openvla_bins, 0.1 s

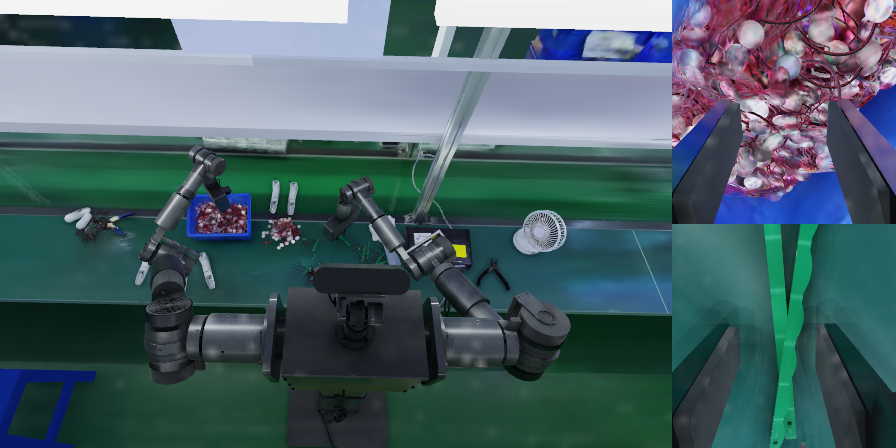R 14 42 1466, -7 46 89, 69 -62 37, 27. L -431 -67 1398, -2 48 88, 57 73 -39, 30. Camera 1324, 2 -49 -87

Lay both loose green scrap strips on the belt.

128 129 130 128 128 128 84 128 128 128 128 128 128 95
